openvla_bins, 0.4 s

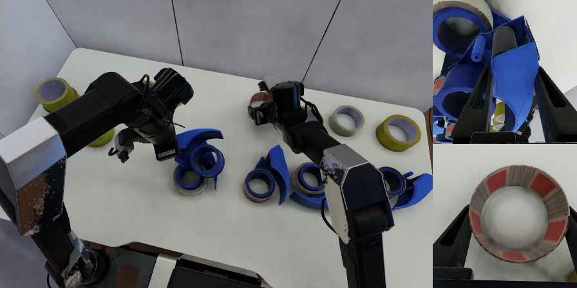R 139 -116 773, -22 -40 89, 96 -25 12, 79. L -99 -1 618, 17 27 95, -25 -92 31, 39. Camera 690, 0 -42 -91

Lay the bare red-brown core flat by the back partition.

127 127 127 128 128 128 243 128 128 128 128 128 128 0
